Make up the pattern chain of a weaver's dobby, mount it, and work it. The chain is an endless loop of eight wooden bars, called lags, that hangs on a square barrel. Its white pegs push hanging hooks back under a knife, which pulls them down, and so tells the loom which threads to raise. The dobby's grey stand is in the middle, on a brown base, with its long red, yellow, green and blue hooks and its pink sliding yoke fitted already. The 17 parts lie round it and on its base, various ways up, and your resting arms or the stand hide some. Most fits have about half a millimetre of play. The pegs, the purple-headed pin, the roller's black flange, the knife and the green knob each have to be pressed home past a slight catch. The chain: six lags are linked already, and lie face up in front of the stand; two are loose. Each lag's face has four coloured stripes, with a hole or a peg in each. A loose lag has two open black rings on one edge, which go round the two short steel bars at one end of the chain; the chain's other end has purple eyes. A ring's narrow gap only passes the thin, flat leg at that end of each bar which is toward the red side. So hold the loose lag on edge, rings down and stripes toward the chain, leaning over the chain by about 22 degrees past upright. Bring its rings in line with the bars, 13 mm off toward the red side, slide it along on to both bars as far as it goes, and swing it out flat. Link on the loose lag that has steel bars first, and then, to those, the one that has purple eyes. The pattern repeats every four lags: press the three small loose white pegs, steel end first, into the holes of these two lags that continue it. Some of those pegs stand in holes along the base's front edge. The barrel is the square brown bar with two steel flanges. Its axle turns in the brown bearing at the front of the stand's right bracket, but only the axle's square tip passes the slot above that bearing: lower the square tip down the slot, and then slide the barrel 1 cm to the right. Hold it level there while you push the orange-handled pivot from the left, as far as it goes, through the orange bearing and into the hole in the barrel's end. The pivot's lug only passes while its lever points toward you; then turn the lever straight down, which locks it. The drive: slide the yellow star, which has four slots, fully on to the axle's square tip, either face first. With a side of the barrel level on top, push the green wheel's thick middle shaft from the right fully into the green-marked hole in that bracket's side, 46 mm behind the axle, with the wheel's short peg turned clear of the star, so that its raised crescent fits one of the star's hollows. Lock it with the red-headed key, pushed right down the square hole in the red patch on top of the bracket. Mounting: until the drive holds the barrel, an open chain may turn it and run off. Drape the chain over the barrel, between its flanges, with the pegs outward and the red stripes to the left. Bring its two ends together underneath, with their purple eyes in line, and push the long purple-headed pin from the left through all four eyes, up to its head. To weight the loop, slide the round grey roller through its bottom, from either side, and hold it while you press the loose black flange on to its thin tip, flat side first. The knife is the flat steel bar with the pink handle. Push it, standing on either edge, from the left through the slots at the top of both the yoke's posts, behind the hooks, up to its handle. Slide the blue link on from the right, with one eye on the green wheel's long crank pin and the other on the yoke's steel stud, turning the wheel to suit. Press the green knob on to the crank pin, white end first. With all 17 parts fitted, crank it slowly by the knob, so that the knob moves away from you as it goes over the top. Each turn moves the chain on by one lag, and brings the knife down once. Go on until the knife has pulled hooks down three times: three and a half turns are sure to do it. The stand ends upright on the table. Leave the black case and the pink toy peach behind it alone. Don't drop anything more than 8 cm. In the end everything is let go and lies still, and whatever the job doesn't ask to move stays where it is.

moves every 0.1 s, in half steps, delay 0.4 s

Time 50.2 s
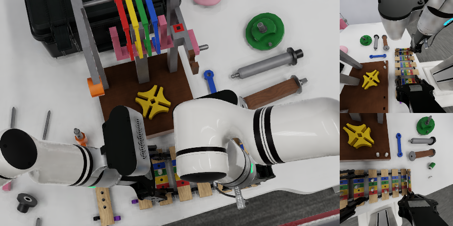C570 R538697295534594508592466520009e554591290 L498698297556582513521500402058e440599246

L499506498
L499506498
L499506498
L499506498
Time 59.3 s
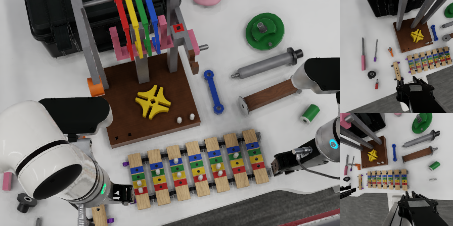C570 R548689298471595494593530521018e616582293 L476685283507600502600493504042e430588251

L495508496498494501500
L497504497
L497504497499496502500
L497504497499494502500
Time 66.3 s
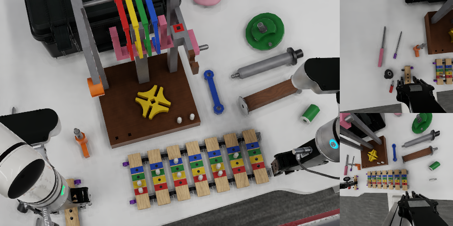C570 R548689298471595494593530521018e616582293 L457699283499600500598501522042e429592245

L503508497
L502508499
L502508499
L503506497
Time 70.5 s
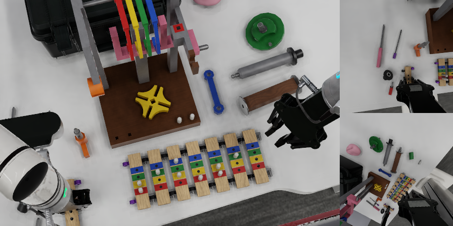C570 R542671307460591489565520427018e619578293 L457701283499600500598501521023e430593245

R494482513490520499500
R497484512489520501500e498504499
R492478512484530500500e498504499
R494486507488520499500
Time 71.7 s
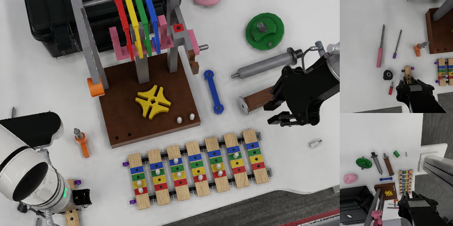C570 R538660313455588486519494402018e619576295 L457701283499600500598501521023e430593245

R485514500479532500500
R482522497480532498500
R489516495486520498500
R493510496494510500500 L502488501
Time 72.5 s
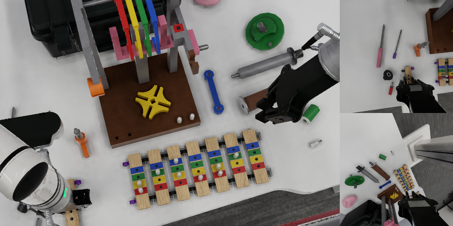C570 R535661314451585484483473405018e616579295 L457701282499600500598501521023e430593245

R497510497492512500500 L503470503
R497506497496506501500 L503480505
R497506497496506499500 L511486505504500495490
R496508499494508498500 L523486508505498491490
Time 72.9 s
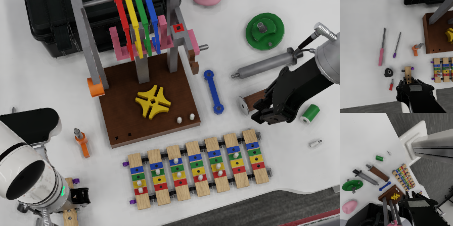C570 R534662314449585484476468408018e616580295 L457696282499600499598501521023e428590245

R496508499494508500500 L527484508505498489490
R494506500494510500500 L528482510505498491490
R494508498494510500500 L527482508505496491490
R494508498494510500500 L527482508507498491490
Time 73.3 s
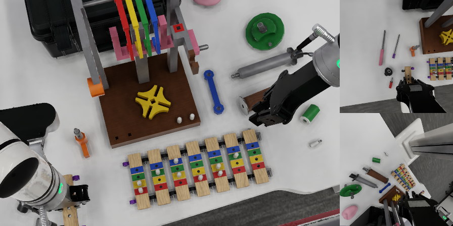C570 R533664313449584484470465411018e615581294 L459692283501600501598499521023e426589244

R497510497494510498500 L525484507507498491490
R496506499496506499500 L521488508504498493490
R498506499496506499500 L520490510505498491490
R496508499494508500500 L526488510505498489490
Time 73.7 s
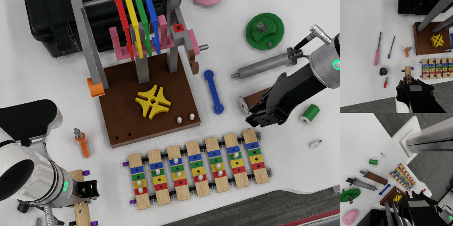C570 R532665313448584483465461415018e615582294 L464688284507600504597492523023e425588243

R494508498492510500500 L529486508505498489490
R494508498492510500500 L531486509507498491490
R494508498494508500500 L528486510507496491490
R494508498494510500500 L530486511507498490490
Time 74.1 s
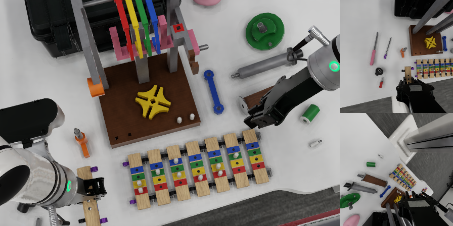C570 R532666313448583483460458418018e614583294 L468686285513599507596486523023e424588241

R494508498494510500500 L530486511505498489490
R497506497494506498500 L521490508504498493490
R497506497494506498500 L523494508504498493490e506514487
R494506498494508500500e493512494 L528498510505498491490e509518484
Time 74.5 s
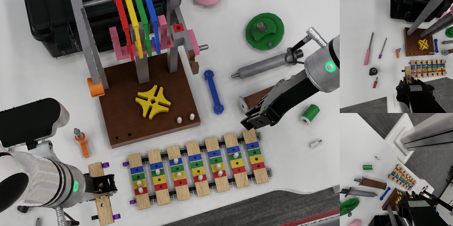C570 R531668313446583482455454423018e613584294 L474683287519598511595479524023e423589239

R494508498494510500500e494514492 L533498509505498489490
R497510497492510498500 L533498509505496489490
R497510497492510498500 L532496511505496489490
R496508499494508500500 L536496512506498487490
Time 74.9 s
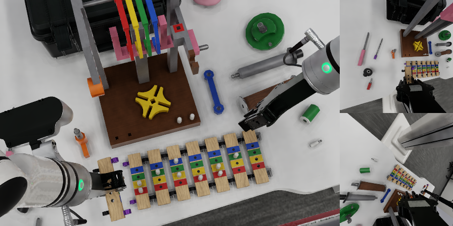C570 R530669313446582482450452428018e612585293 L478682288524596514593473525023e424590237

R494508498494508500500 L534496512508498488490
R496506499496506499500 L523498507504498493490
R496504499496506499500 L523498507504498493490
R496506499494508500500 L531500509505498491490
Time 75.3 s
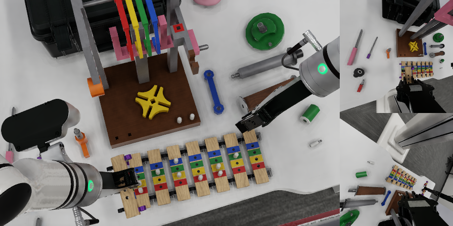C570 R529671312445582482445448434018e611587292 L484682290530594518590466526023e425593235

R494508498494510500500 L533502509505498489490
R494508498492510500500 L533502509505498489490
R496508499494508498500 L533502509503498488490
R496508499494508498500 L535502508503498488490
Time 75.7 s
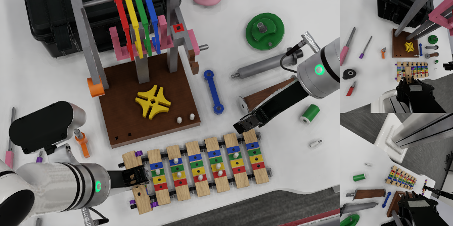C570 R529672312445581481442446439018e611588292 L488681291535591521588460526023e426595233

R494506498494508500500 L533502509505498491490
R496506499494508500500 L526500505504498493490
R494504500496506501500 L523500507504498493490
R496504501496506499500 L527502508505498491490
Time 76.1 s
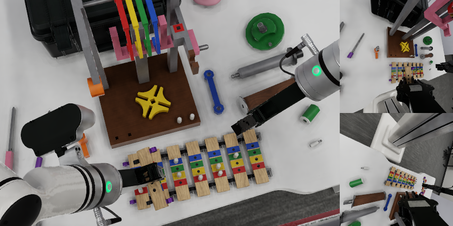C570 R528673312444581481438444446018e610589292 L494682293541588525585453525023e428597231

R496506499494508498500 L533502509505498489490
R496506499496506499500 L533502509503498488490
R496506499496506501500 L533502509503498488490
R496506501496506501500 L533500509503498488490
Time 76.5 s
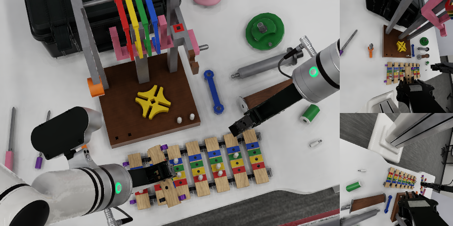C570 R527675312443580481435442451018e609590292 L499682294545585528582448525023e430599230

R496506499494508498500 L533500507503498488490
R496504499496506499500 L525500507505498491490e517514490
L525502507504498493490e517514490
L528500510503496490490
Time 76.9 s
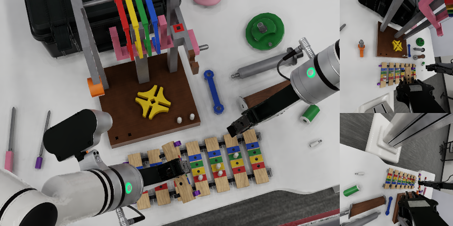C570 R527676311443580481433441455018e608590291 L505682296551580530578442524023e432601229

L532500511503496488490
L531502509503496488490
L529500508503498488490
L527500508505498491490
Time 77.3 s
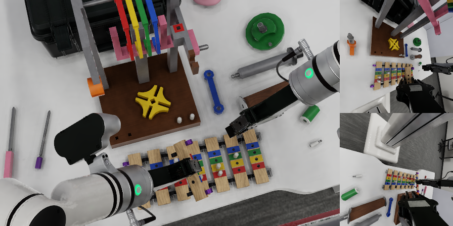C570 R526676311442579481431440459018e608591291 L510683297555577533574437523023e435603228

L525500507502496492490
L525500507502498492490
L519500507502498492490
L517500507502498494490
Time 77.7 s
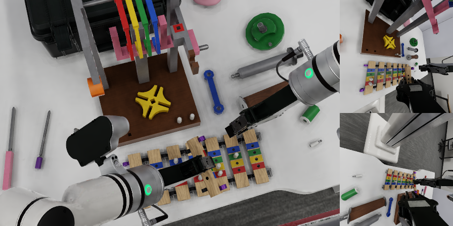C570 R526676311442579481431440459018e608591291 L516683298560572536569431522023e437605227

L517498507504498495490
L517500505504498495490
L515500504
L513500504501498496490
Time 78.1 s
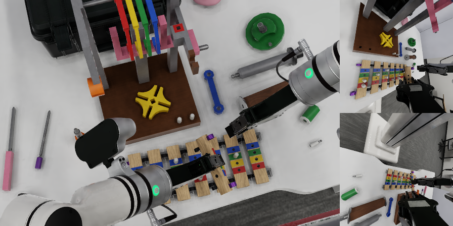C570 R526676311442579481431440459018e608591291 L519683299563568538566428522023e439606227

L511500505502500494490
L509500505
L509498505
L511498505503498497490
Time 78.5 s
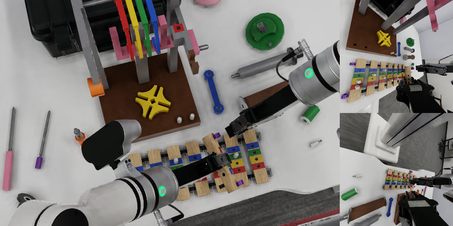C570 R526676311442579481431440459018e608591291 L522683300564566539564426521023e441607227

L511498505
L510500503e500498506
L507500504501500496490
L505500505
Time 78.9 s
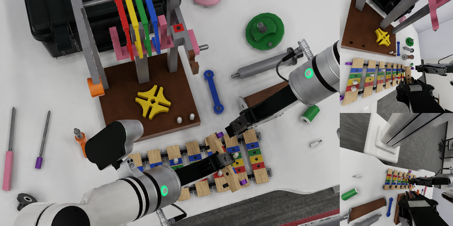C570 R526676311442579481431440459018e608591291 L524683300566564539562424520023e442607228

L504500507
L509496507501498496490
L507498504
L507500504
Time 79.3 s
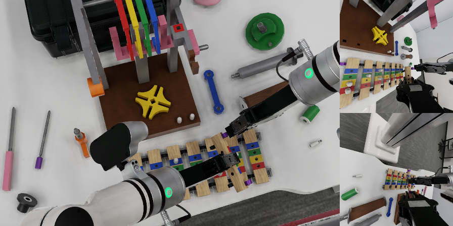C570 R526676311442579481431440459018e608591291 L525684300567563540561423519023e442607228

L509500505501498498490
L507500506
L505498504
L501498504
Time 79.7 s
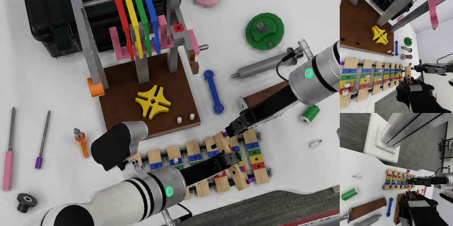C570 R526676311442579481431440459018e608591291 L526684301568562540559422520023e443608228

L501498504
L501498502
hold
hold
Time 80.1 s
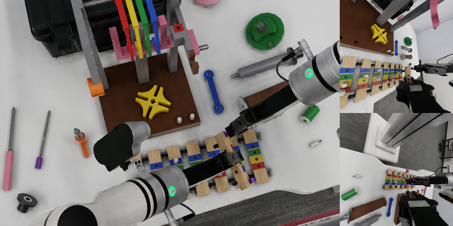C570 R526676311442579481431440459018e608591291 L527684301568561541559422520023e444608228

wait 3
R494506498
R490510497
R489510495
R488508497
R490508497
